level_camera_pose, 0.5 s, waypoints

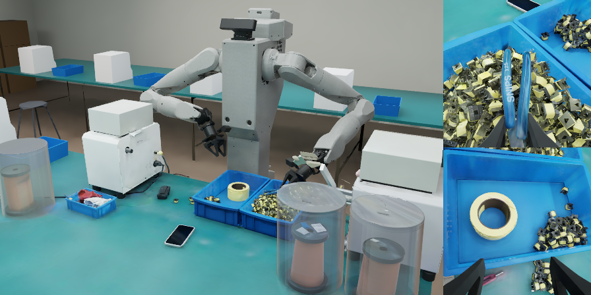R -6 714 1865, 41 73 -55, -58 -26 -77, 59. L 266 790 1636, -78 51 -37, -43 -1 90, 20. Camera 923, 0 34 94, 100 0 0
R499679716541573445442474423059 L567698659422551463457499590020

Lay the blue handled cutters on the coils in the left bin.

R498679716541573445442474423060 L567698659422551463457499590052
